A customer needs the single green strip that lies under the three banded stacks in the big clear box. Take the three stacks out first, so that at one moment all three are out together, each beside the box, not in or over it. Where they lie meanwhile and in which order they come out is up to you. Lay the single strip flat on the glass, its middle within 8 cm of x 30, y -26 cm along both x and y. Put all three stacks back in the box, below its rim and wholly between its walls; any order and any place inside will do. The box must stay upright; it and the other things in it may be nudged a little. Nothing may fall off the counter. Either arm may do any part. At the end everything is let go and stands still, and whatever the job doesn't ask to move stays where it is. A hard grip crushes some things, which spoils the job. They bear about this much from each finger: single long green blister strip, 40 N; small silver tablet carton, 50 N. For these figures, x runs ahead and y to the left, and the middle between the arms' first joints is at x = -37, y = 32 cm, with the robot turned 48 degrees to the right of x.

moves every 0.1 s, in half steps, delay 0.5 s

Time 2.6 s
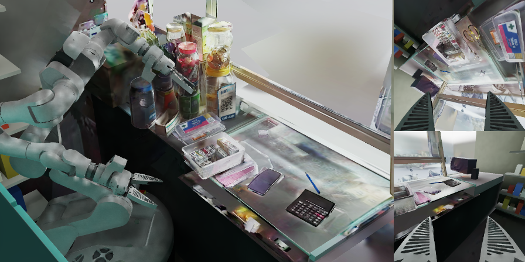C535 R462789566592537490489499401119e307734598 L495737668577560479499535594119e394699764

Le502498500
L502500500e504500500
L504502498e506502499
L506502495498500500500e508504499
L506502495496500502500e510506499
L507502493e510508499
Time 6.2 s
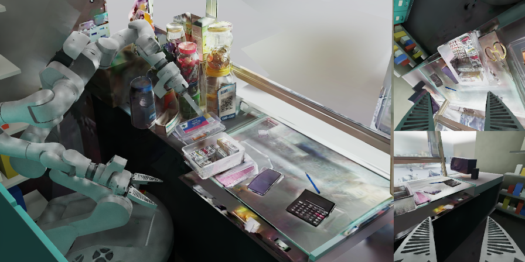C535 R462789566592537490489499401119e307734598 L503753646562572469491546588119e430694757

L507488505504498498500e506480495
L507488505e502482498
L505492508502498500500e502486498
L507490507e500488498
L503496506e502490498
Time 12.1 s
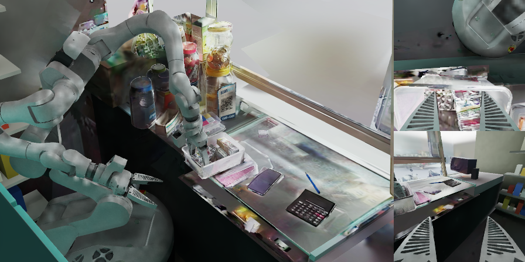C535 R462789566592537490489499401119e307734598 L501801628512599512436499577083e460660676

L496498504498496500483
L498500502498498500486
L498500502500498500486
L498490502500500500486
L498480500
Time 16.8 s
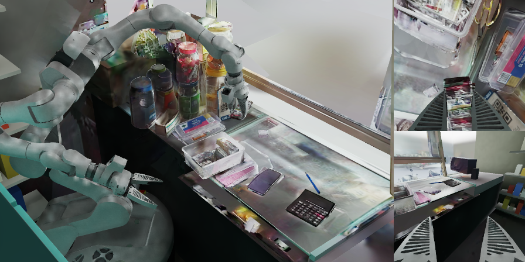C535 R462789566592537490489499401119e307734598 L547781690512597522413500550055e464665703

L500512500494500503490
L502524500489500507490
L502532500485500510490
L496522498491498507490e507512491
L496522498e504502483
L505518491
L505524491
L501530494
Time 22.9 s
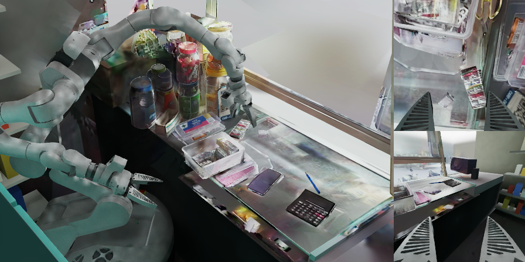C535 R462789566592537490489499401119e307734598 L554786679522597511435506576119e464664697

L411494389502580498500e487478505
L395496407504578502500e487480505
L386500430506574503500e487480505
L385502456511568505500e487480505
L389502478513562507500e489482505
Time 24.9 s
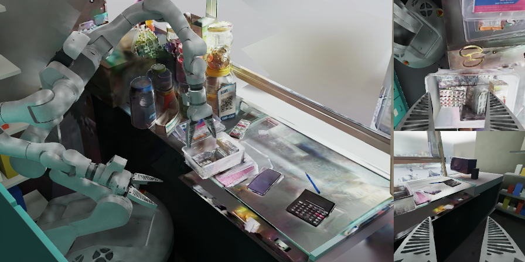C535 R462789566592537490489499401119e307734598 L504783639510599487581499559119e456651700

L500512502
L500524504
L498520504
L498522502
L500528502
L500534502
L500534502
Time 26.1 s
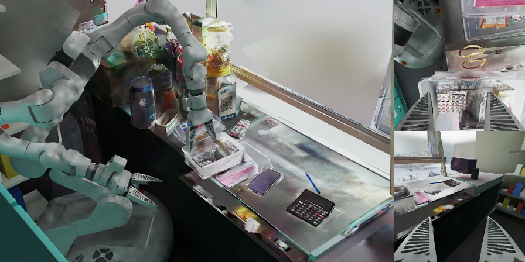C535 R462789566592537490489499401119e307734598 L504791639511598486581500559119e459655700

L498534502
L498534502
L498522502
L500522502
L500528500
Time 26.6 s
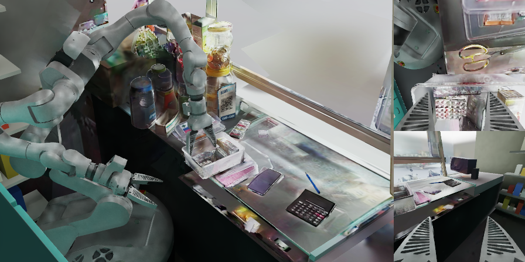C535 R462789566592537490489499401119e307734598 L504797639511598486581500559119e461658700

L500526502
L502514502
L502504502
L502502502502500500481
L504502502502500500481
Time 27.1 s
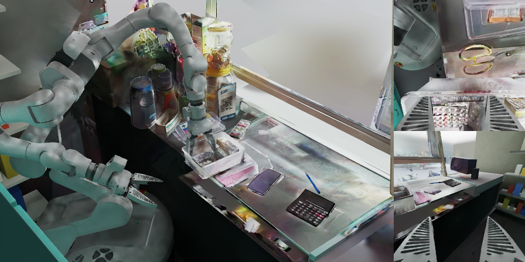C535 R462789566592537490489499401119e307734598 L504803639510598486581500559119e463661699

L502502502500498500489
L498502502500498500491
L498502500500500500491
L498500498500500502491
hold
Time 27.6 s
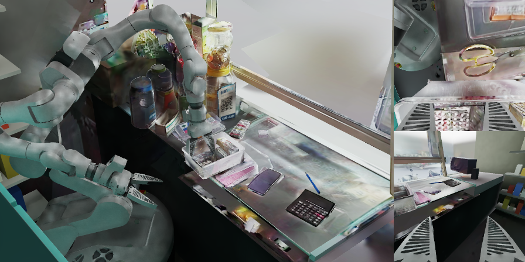C535 R462789566592537490489499401119e307734598 L504804639511599487581499559111e463663699

hold
L496490502
L494480505
L496470502
L500466500
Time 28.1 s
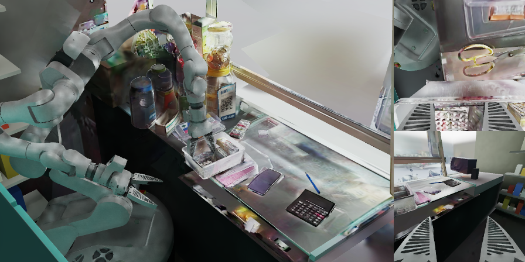C535 R462789566592537490489499401119e307734598 L505804639511599487580499559111e463662699

L500466498
L500466498
L500466498
L500464498
L502476498
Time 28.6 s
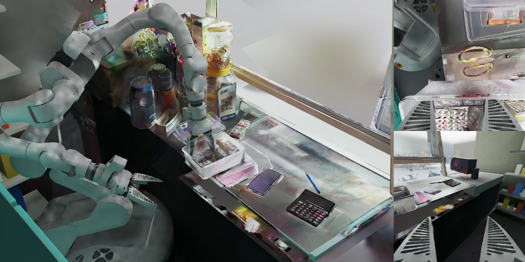C535 R462789566592537490489499401119e307734598 L504799640510599487580499559111e462660699

L502476498
L502470500
L502464498
L502464498
L502464498
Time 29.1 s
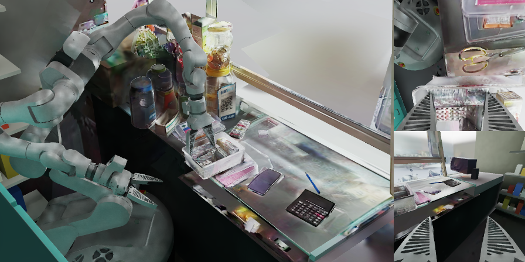C535 R462789566592537490489499401119e307734598 L504793640510599487581499559111e459656700

L504464500
L504474500
L502474498
L500470498
L502464498
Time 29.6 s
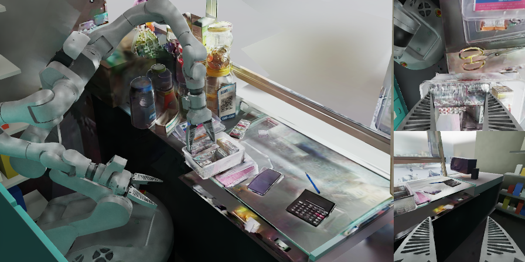C535 R462789566592537490489499401119e307734598 L503786640510599487581499559111e457653701

L502464498
L502464498
L502464498
L502476498
L502476498
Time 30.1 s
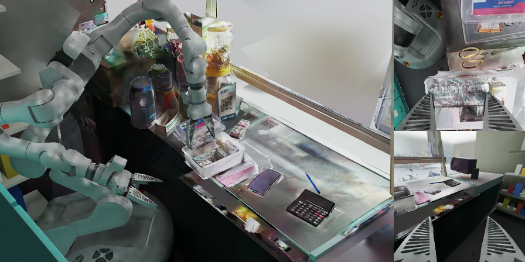C535 R462789566592537490489499401119e307734598 L504781640510599487581499559111e455650701

L500470498
L500464498
L500464498e479476488
L502464498e476474484
L506462495
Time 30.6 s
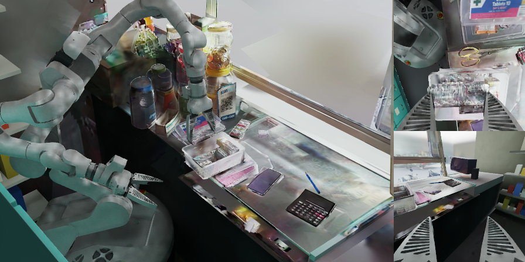C535 R462789566592537490489499401119e307734598 L504774640510599487581499559111e452646701

L506474495
L502488500
L500494498
L500494498
L500496498
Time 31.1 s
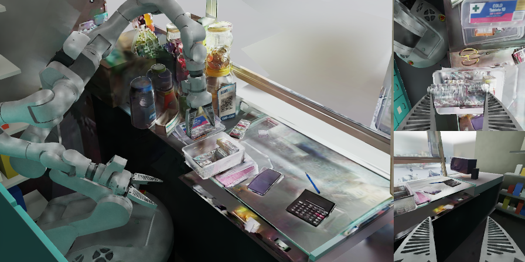C535 R462789566592537490489499401119e307734598 L504767640510599487581500559111e449643699

L500496498
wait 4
L510502501e502502502
L539506504496496498490e515514504
L578516516492492497490e527530509
L608528531490488497490e540548514
L631542554490484497490e550562517
L636560584492480497490e553574520
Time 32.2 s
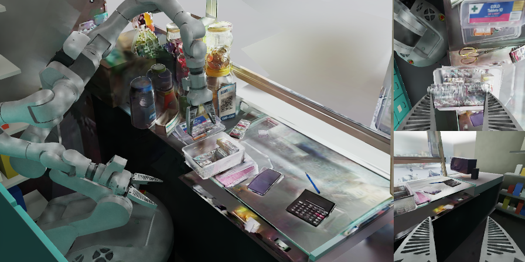C535 R462789566592537490489499401119e307734598 L504765639510599486580500559111e450644699

L629574617496476498490e551582523
L613586647500476502490e549586521
L586594666505476506490e542586520
L559594669507476505490e534582520
L531586658509480507490e524570519
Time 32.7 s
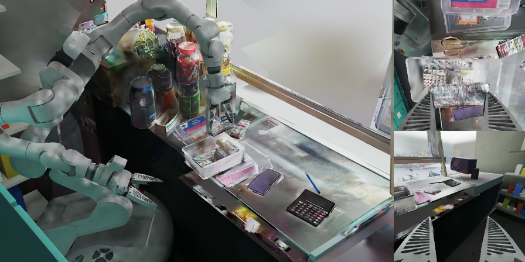C535 R462789566592537490489499401119e307734598 L534773653516597481572502569111e458656702

L516566631509484505490e518556514
L503544580506490503490e509536509
L502522538e504516504
L501508510
L503504506
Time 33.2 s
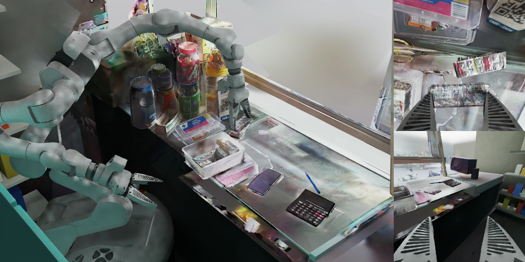C535 R462789566592537490489499401119e307734598 L551792691515598489558500581111e466672706

L503504506
L502504504
L502504504
L502502504
L500502504
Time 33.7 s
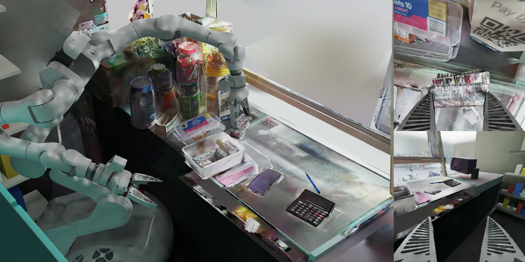C535 R462789566592537490489499401119e307734598 L551796698514599491556500583111e468677708

hold
hold
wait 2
L502512502
L500524500
L500530500
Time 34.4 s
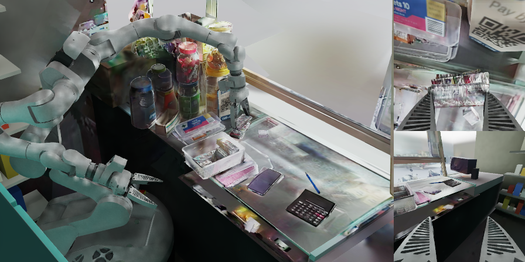C535 R462789566592537490489499401119e307734598 L551796698515599491556499583111e468677708

L500530496
L498532496
L497524494
L497512494
L499502494
L502500496498498500514
L500500496498498500511
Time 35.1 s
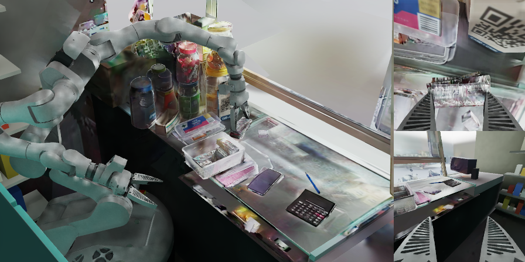C535 R462789566592537490489499401119e307734598 L551803699515599492556498583111e469680708

L499500492498500502509
L497498494
L500500498
hold
hold
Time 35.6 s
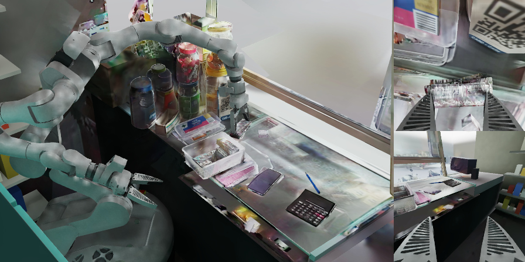C535 R462789566592537490489499401119e307734598 L552804699515599492556499583118e469681708

hold
hold
L498488500
L498476500
L500468500
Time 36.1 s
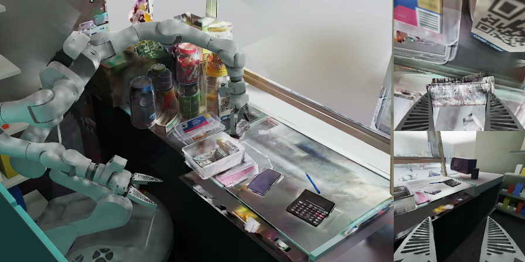C535 R462789566592537490489499401119e307734598 L552804698514599491556499583119e469681707

L500466502
L500466502
L500472500
L498474500
L498470498
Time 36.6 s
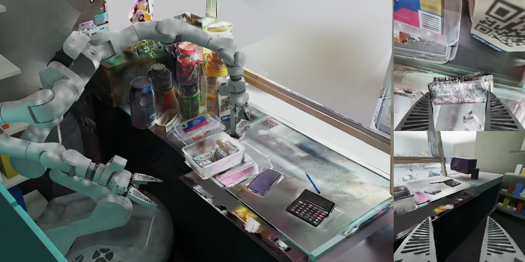C535 R462789566592537490489499401119e307734598 L551801698514599491556499583119e469680707

L500466500
L500466500
L500466500
L500472500
L500486500
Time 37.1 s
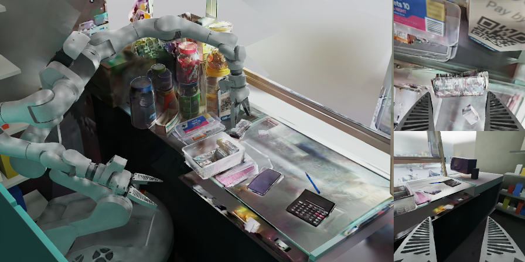C535 R462789566592537490489499401119e307734598 L551794698514599491556499583119e468676707

L498494500
hold
hold
hold
hold
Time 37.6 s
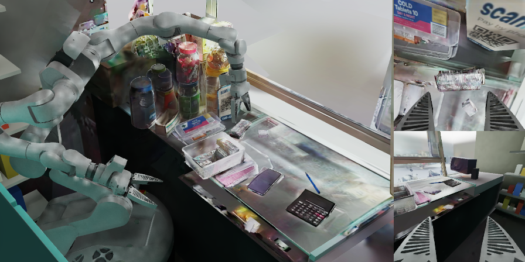C535 R462789566592537490489499401119e307734598 L552788698514599491556499583119e467673707

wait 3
L501498488498502498500e498496502
L497494450498508496500e496486498
L491484396493518495500e491472489
L476476352493524495500e488460481
L455472330493528493500e481450476
L426474323493528495500e475442475
L406474335496528496500e471438471
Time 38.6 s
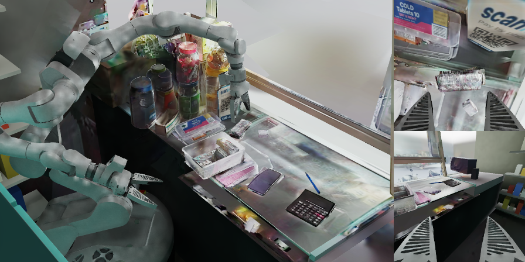C535 R462789566592537490489499401119e307734598 L550787693514598490559500581119e465670706

L386480357500524498500e468440469
L373488389504520500500e467442471
L375494423506514501500e467448475
L390500454508510501500e470458479
L415502475508506501500e476468482
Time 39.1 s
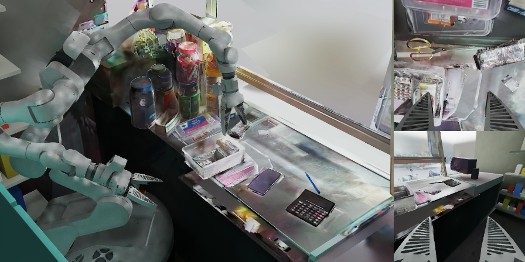C535 R462789566592537490489499401119e307734598 L536783657514597482573502568119e461660702

L446500488e483480490
L479498494e491490495
L497498494
L501498494
L501500494
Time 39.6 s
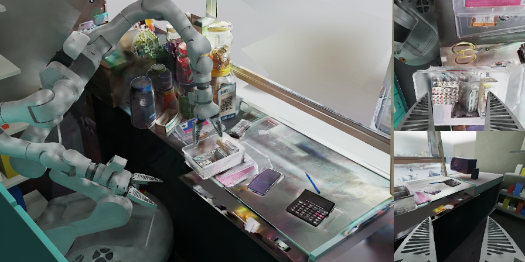C535 R462789566592537490489499401119e307734598 L507783640510599487580500560119e455649696

L501500494
L499500494
L499500494
hold
hold
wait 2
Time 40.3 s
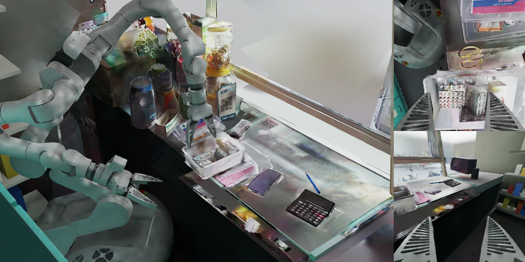C535 R462789566592537490489499401119e307734598 L504783639511599487580499559119e453647695

L500512500504500504485
L500524502511498507485
L492532503513498511493
L492526503511500509500
L490526501507500507500
L488530499507502505500
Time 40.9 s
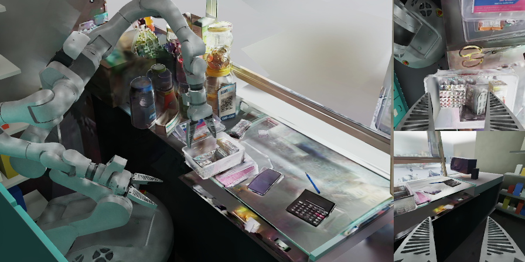C535 R462789566592537490489499401119e307734598 L505783639511599488580499560112e454648693

L488534499507502505500
L488534501507500505500
L488534501507500505500
L490532503507500505500
L490532503507500505500
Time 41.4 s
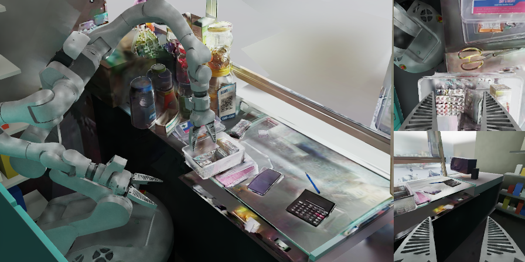C535 R462789566592537490489499401119e307734598 L505790639506600496580498560103e457653684

L490528503505500506500
L490526503
L494524505
L496522504
L500520502
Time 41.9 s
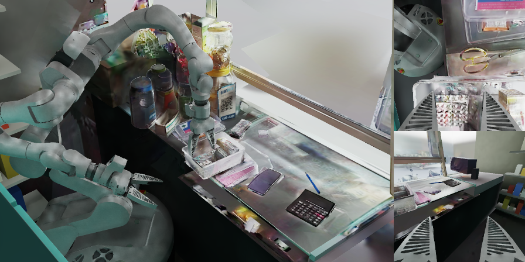C535 R462789566592537490489499401119e307734598 L504797638503600500580498560103e459658679

L502518504
L502512504
L502510504
L502510504
L502512504
